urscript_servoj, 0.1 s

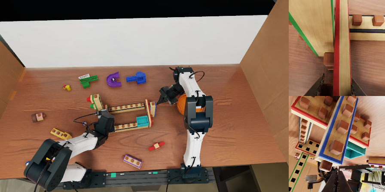R joints 3 116 97 -81 -41 49, 354 -132 151, -14 64 -76, -77 -55 -32, 3. L joints -30 77 23 4 -24 -28, 296 169 52, 72 8 -69, 12 -99 1, 27. Camera -150 -30 964, 56 -2 -83, -4 -100 0
servoj([0.0472, 2.0160, 1.7015, -1.4148, -0.7157, 0.8577]) # right
rq_move(247) # right
servoj([-0.5193, 1.3370, 0.4016, 0.0771, -0.4217, -0.4838]) # left
rq_move(188) # left

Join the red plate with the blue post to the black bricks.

servoj([-0.0102, 2.0449, 1.7525, -1.4399, -0.7491, 0.5250]) # right
rq_move(255) # right
rq_move(255) # left
